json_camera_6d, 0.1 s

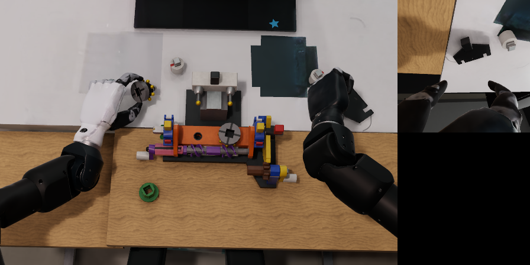R 268 -57 1083, 52 7 85, -25 -94 23, 56, tips 11 85 165, 12 158 178, -5 100 117, -19 108 113, -38 117 111. L -125 -82 1154, 65 -19 74, 7 -95 -30, 43, tips 10 97 159, 11 163 162, 26 112 111, 34 109 111, 57 108 108. Camera 1117, 0 -35 -94
{"right": {"position": [0.268, -0.057, 1.083], "rotation": [-0.817, 0.335, 0.470, -0.254, -0.940, 0.229], "gripper": 0.056, "thumb": [0.011, 0.085, 0.165], "index": [0.012, 0.158, 0.178], "middle": [-0.005, 0.100, 0.117], "ring": [-0.019, 0.108, 0.113], "little": [-0.038, 0.117, 0.111]}, "left": {"position": [-0.125, -0.082, 1.154], "rotation": [-0.757, -0.245, 0.606, 0.066, -0.951, -0.303], "gripper": 0.043, "thumb": [0.010, 0.097, 0.159], "index": [0.011, 0.163, 0.162], "middle": [0.026, 0.112, 0.111], "ring": [0.034, 0.109, 0.111], "little": [0.057, 0.108, 0.108]}}

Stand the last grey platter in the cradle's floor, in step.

{"right": {"position": [0.268, -0.057, 1.083], "rotation": [-0.817, 0.335, 0.469, -0.254, -0.940, 0.228], "gripper": 0.062, "thumb": [0.011, 0.086, 0.165], "index": [0.012, 0.158, 0.178], "middle": [-0.005, 0.101, 0.117], "ring": [-0.019, 0.108, 0.113], "little": [-0.038, 0.117, 0.111]}, "left": {"position": [-0.109, -0.093, 1.098], "rotation": [-0.770, -0.305, 0.561, 0.168, -0.944, -0.284], "gripper": 0.026, "thumb": [0.010, 0.097, 0.159], "index": [0.011, 0.163, 0.162], "middle": [0.026, 0.113, 0.111], "ring": [0.034, 0.109, 0.111], "little": [0.057, 0.108, 0.108]}}
